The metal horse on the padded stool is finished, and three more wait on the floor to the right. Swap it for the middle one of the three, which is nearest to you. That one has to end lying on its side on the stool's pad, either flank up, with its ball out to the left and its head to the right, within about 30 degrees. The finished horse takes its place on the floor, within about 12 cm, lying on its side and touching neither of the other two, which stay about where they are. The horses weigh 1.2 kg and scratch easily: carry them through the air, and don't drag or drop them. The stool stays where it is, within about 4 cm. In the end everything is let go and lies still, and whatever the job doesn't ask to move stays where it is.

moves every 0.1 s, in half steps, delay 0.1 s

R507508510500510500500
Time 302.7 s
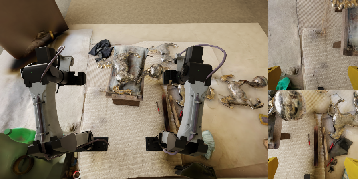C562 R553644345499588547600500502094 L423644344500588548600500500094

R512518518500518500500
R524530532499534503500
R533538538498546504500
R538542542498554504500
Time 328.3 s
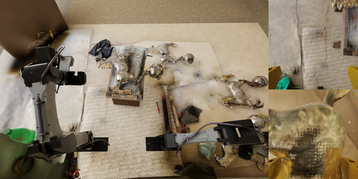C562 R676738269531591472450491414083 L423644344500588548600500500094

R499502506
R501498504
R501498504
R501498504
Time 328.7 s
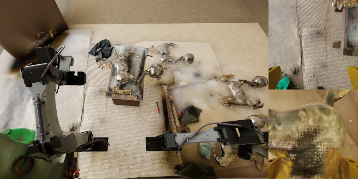C562 R676738269531591473450492414083 L423644344500588548600500500094

R501498504
R501498504
hold
R501504502
R503510501502498499490
R500512500
R498518501
R496524501
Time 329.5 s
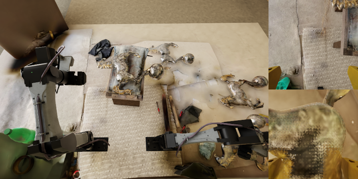C562 R677738270533591474451493413083 L423644344500588548600500500094

R496524501501498504490
R494530499
R494532499
R496530498
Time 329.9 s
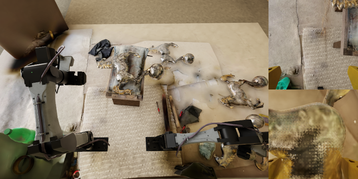C562 R676740270533591475452493413083 L423644344500588548600500500094

R496528498
R498526497
R497526499
R496528498
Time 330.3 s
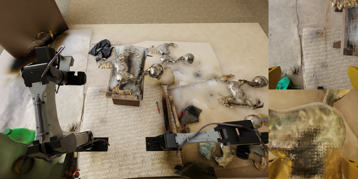C562 R677743270533591475452493413083 L423644344500588548600500500094

R493530497
R494530499
R494530499
R493530497
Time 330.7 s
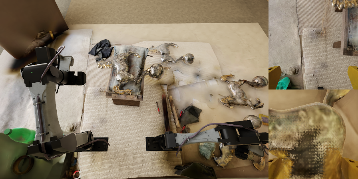C562 R677745270533591475452493413083 L423644344500588548600500500094

R493530497
R493530497
R493536497
R492540498
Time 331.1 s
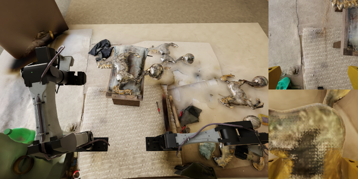C562 R677746270533591474452493412083 L423644344500588548600500500094

R492546498
R500500500500500500490
R500500500
hold
